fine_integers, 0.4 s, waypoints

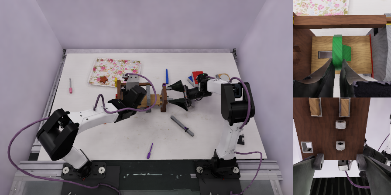R 349 -105 112, -2 93 -37, -100 -2 1, 76. L 336 88 123, 87 1 -50, 2 -100 1, 14. Camera -189 24 952, 53 -1 -85, 0 -100 0
34898,-10461,11172,-14982,14723,10236,7605,33600,8818,12279,27189,362,15719,1386

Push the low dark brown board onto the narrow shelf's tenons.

34479,-9839,11384,-15033,14761,10054,3541,33543,8860,12117,27252,276,15611,0
